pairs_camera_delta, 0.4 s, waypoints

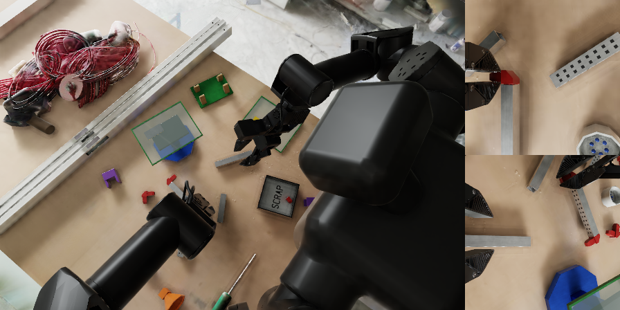R 28 3 941, -47 44 76, -36 -89 28, 42. L -80 165 920, 13 10 99, -73 -67 16, 12. Camera 964, 0 -27 -96

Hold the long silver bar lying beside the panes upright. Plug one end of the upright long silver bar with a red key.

R: position x=-2 y=-9 z=+5 rotation rx=+2.0 ry=+0.7 rz=+1.7 grip=+1 | L: position x=+1 y=+5 z=+9 rotation rx=-0.3 ry=+0.4 rz=-0.1 grip=-12
